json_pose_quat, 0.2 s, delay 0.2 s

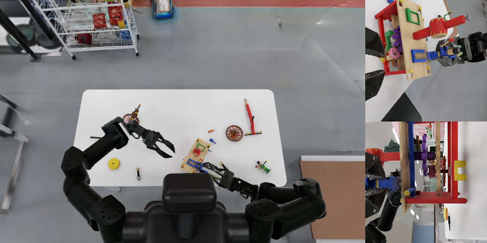R 270 -72 141, 42 91 -1, -91 42 0, 13. L 341 73 122, -40 -73 -55, -82 55 -13, 22. Camera 29 1 1346, 37 1 -93, 1 -100 -1
{"right": {"position": [0.270, -0.072, 0.141], "rotation": [0.594, -0.379, 0.599, 0.379], "gripper": 0.013}, "left": {"position": [0.341, 0.073, 0.122], "rotation": [0.388, 0.386, -0.790, 0.274], "gripper": 0.022}}

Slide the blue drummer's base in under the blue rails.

{"right": {"rotation": [0.595, -0.379, 0.599, 0.379], "gripper": 0.000}, "left": {"position": [0.322, 0.070, 0.104], "rotation": [0.423, 0.425, -0.758, 0.256]}}
